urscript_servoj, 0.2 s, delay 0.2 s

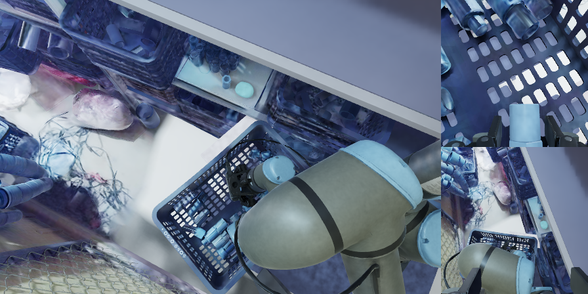R joints -2 -73 -34 -161 62 87, 263 -94 949, 48 0 -87, 0 -100 0, 88. L joints -111 -141 -130 6 109 -74, 396 -20 30, 21 29 -93, 80 -60 -1, 46. Camera 383 79 1109, 14 -16 -98, -77 -64 0
servoj([-0.0370, -1.2718, -0.5898, -2.8132, 1.0892, 1.5194]) # right
rq_move(0) # right
servoj([-1.9346, -2.4623, -2.2727, 0.0975, 1.9064, -1.2906]) # left
rq_move(120) # left

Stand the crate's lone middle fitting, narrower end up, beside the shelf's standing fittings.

servoj([-1.9307, -2.4770, -2.2656, 0.1070, 1.9052, -1.2872]) # left
rq_move(121) # left
